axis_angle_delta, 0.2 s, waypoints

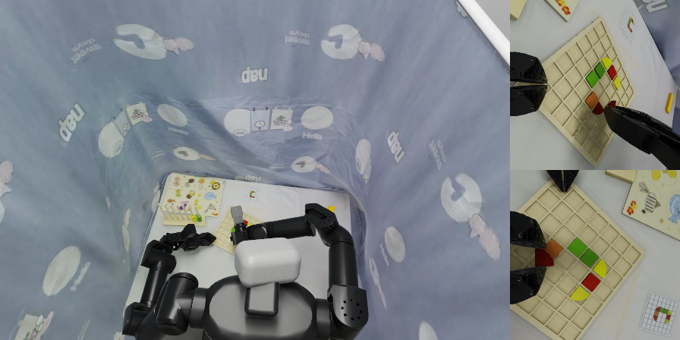R 375 113 51, 32 11 -94, 32 -95 -1, 24. L 367 239 14, 34 -72 -61, -91 -42 -1, 0. Camera -95 15 1438, 52 3 -85, 8 -100 1

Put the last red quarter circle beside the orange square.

right position: 0.5 0.6 0.0; rotation: 0.05 -0.17 0.98 9.1; gripper: 0.0
left position: -0.2 0.2 -0.4; rotation: 0.16 0.57 0.81 1.3
